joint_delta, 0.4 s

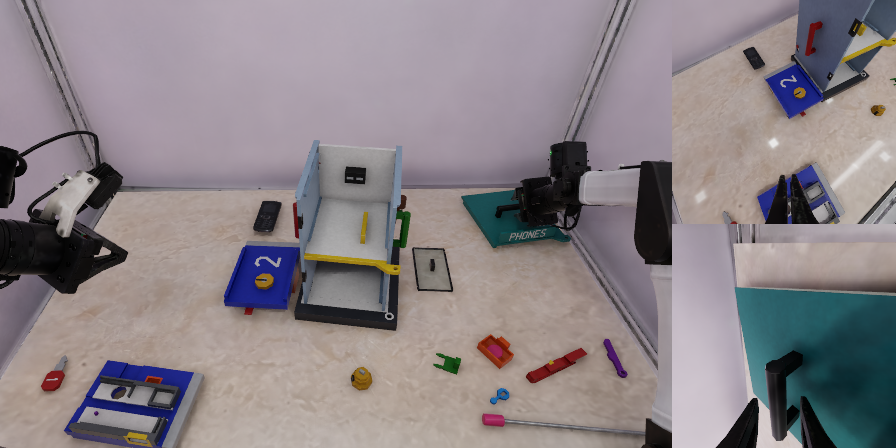R joints -5 134 98 -10 -10 80, 606 -424 47, 70 12 -71, -70 -11 -71, 31. L joints -12 51 60 -53 17 16, 241 298 266, 60 -42 -68, -58 -82 0, 4. Camera -174 19 664, 76 -2 -65, -2 -100 0

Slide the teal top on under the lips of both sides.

R506508507502507500501 L500500500500500500501
